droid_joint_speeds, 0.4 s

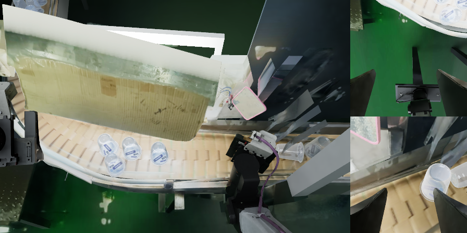R joints 1 78 18 48 31 9, 350 -298 117, 85 -49 -19, -51 -86 -5, 65. L joints 12 86 110 -87 4 11, 274 273 311, 46 2 -89, 0 -100 -2, 87. Camera 45 -46 811, 52 -4 -86, -7 -100 0

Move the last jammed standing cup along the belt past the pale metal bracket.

[-0.43, 0.10, 0.18, -0.12, -0.26, -0.04, 0.26, 0.00, 0.00, 0.00, 0.00, 0.00, 0.00, 0.00]
